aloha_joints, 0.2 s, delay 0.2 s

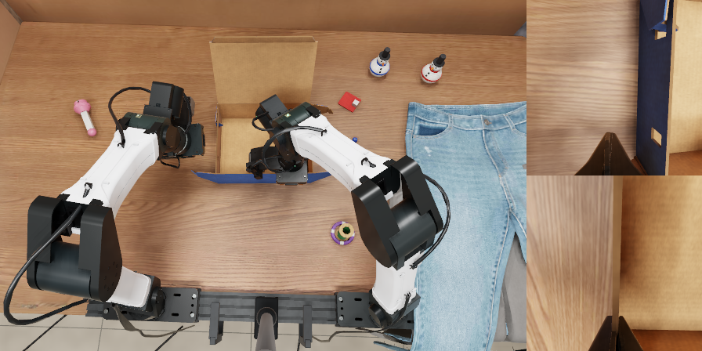R joints 36 113 81 -59 0 -57, 296 -44 63, -2 0 -100, 100 3 -2, 2. L joints -7 94 60 -37 8 -13, 347 177 99, 31 -18 -93, 4 -98 20, 0. Camera -8 6 910, 33 1 -94, 3 -100 0
[-0.131, 1.637, 1.050, -0.648, 0.132, -0.235, 0.00, 0.623, 1.980, 1.416, -1.022, -0.008, -0.999, 0.03]

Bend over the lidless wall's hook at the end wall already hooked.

[-0.047, 1.703, 1.121, -0.863, 0.264, -0.088, 0.00, 0.628, 2.007, 1.413, -1.018, -0.017, -1.003, 0.00]
